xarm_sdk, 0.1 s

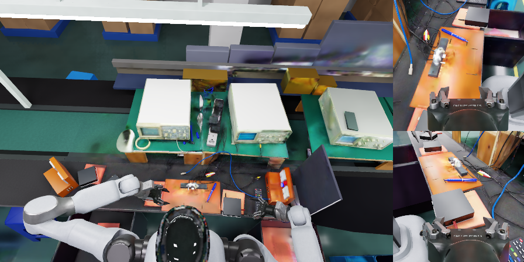R 288 -337 72, 34 69 -64, 90 -43 1, 85. L 309 123 99, 9 -59 -80, -99 -15 0, 66. Camera -82 -21 1344, 57 0 -82, 3 -100 2
right.set_servo_cartesian([287.6, -337.0, 72.0, 178.7, -50.5, 65.8])
right.set_gripper_position(709)
left.set_servo_cartesian([309.3, 123.1, 99.3, -179.9, -36.5, -81.6])
left.set_gripper_position(555)

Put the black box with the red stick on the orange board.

right.set_servo_cartesian([287.6, -337.1, 69.2, 179.3, -50.3, 68.6])
right.set_gripper_position(689)
left.set_servo_cartesian([305.9, 97.2, 95.8, -179.7, -36.8, -83.4])
left.set_gripper_position(519)
